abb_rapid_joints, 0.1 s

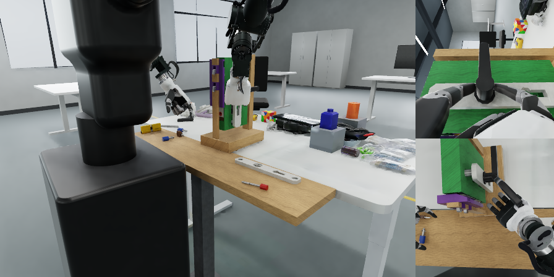R joints 85 -32 -22 100 101 -12 13, 437 -58 225, 74 68 -2, -2 -1 -100, 23, tips -3 115 203, -4 158 209, -13 120 143, -34 125 145, -52 130 146. L joints -55 53 2 -108 45 2 26, 284 144 122, -35 -67 -65, 90 -5 -43, 94, tips 10 77 206, 12 191 214, 20 120 144, 41 126 145, 59 131 145. Camera -231 -769 348, 55 78 -30, 81 -58 -1
T_ROB_R: MoveAbsJ [84.9,-32.2,-22.0,100.1,101.4,-12.0,12.5], vmax, fine, tool0;
T_ROB_R: g_MoveTo 22.6;
T_ROB_R: Set_thumb [-3.0,114.7,203.4];
T_ROB_R: Set_index [-3.9,158.0,209.4];
T_ROB_R: Set_middle [-12.7,120.2,143.3];
T_ROB_R: Set_ring [-33.8,124.7,144.7];
T_ROB_R: Set_little [-51.8,130.4,146.1];
T_ROB_L: MoveAbsJ [-55.1,52.8,1.9,-108.0,45.4,2.1,26.1], vmax, fine, tool0;
T_ROB_L: g_MoveTo 94.2;
T_ROB_L: Set_thumb [9.5,77.1,205.6];
T_ROB_L: Set_index [11.6,190.9,214.2];
T_ROB_L: Set_middle [20.2,119.6,144.0];
T_ROB_L: Set_ring [40.6,125.6,145.0];
T_ROB_L: Set_little [58.5,130.8,145.5];

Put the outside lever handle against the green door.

T_ROB_R: MoveAbsJ [85.1,-31.3,-21.6,100.1,102.1,-12.3,13.2], vmax, fine, tool0;
T_ROB_R: g_MoveTo 0.0;
T_ROB_R: Set_index [-3.9,157.4,209.1];
T_ROB_L: g_MoveTo 96.6;
T_ROB_L: Set_thumb [9.6,78.0,205.8];
T_ROB_L: Set_index [11.6,190.0,214.3];
T_ROB_L: Set_middle [20.2,119.7,144.0];
